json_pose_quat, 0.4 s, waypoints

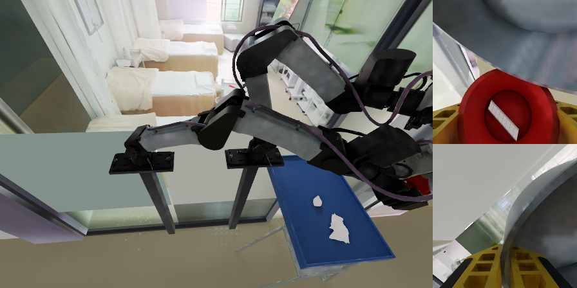R -176 -540 530, -72 -67 18, -60 46 -65, 5. L -226 -494 360, -17 -93 -34, -98 18 -1, 67. Camera -406 4 732, 67 -10 -74, -9 -99 5
{"right": {"position": [-0.176, -0.540, 0.530], "rotation": [0.566, 0.008, -0.641, 0.518], "gripper": 0.005}, "left": {"position": [-0.226, -0.494, 0.360], "rotation": [0.439, 0.521, -0.631, 0.370], "gripper": 0.067}}

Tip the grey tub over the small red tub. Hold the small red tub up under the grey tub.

{"right": {"position": [-0.176, -0.624, 0.459], "rotation": [0.538, 0.023, -0.678, 0.500], "gripper": 0.000}, "left": {"position": [-0.226, -0.494, 0.315], "rotation": [0.428, 0.530, -0.637, 0.361], "gripper": 0.062}}
